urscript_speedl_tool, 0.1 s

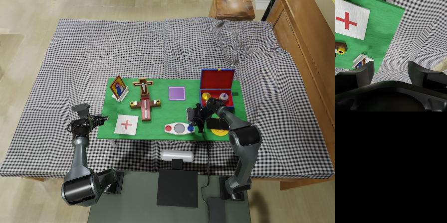R 154 999 462, -34 94 1, -1 1 -100, 16. L -356 888 420, -16 85 50, -95 0 -30, 61. Camera 1347, 1 88 47, 100 -2 0

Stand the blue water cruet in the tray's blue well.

speedl(in_tool([0.000, 0.000, 0.000, 0.00, 0.00, 0.00]), a=5) # right
rq_move(229) # right
speedl(in_tool([0.000, 0.000, 0.000, 0.00, 0.00, 0.00]), a=5) # left
rq_move(72) # left
